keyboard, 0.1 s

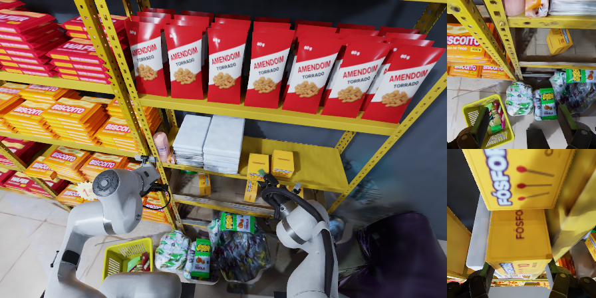R 185 750 505, -48 1 88, 1 100 0, 67. L -274 743 435, 4 87 49, 100 1 -8, 90. Camera 1146, 2 75 66, 100 -3 0

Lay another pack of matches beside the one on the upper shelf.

R> z24
